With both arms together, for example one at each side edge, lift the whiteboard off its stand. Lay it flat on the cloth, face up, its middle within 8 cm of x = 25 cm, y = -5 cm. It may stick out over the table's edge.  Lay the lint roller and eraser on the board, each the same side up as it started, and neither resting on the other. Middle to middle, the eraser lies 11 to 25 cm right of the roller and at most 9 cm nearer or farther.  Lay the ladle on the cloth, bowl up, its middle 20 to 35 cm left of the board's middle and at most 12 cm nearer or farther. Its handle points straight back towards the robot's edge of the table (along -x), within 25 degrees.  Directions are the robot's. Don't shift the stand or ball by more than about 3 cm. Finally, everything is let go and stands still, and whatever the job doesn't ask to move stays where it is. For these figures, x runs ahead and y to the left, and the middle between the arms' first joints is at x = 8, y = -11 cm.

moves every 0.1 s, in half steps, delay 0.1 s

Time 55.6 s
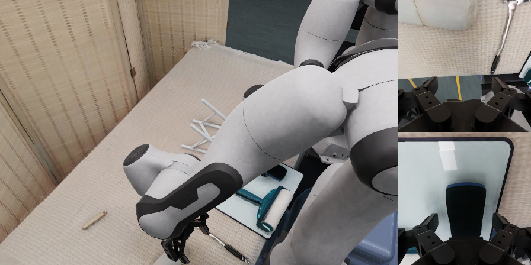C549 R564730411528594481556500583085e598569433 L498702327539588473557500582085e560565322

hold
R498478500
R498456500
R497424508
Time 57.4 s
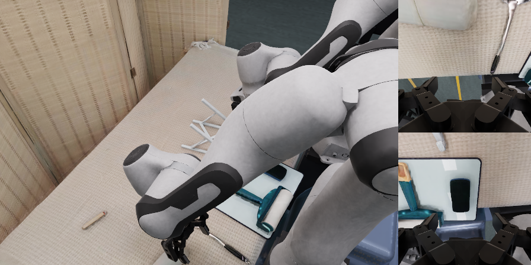C549 R556699420528594481556500583085e633566430 L498702327539588473557500582085e560565322

hold
hold
hold
hold
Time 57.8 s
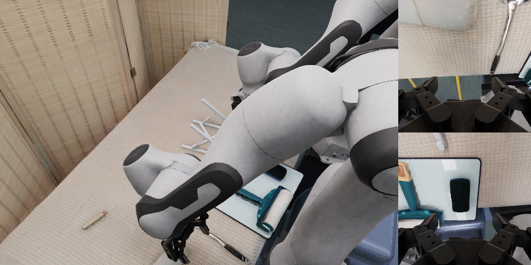C549 R557699420528594481556500583085e633566430 L498702327539588473557500582085e560565322

hold
hold
hold
hold
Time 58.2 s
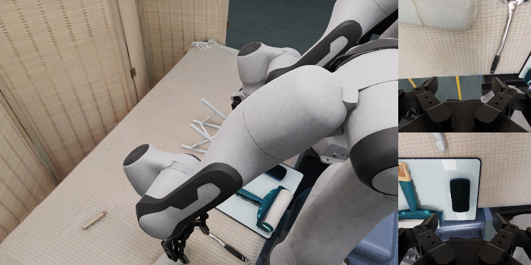C549 R557699420528594481556500583085e633566430 L498702327539588473557500582085e560565322

hold
hold
hold
hold
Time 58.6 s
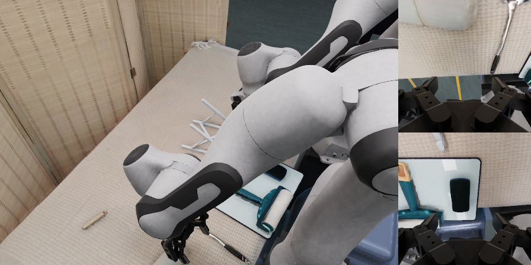C549 R557699420528594481556500583085e633566430 L498702327539588473557500582085e560565322

done
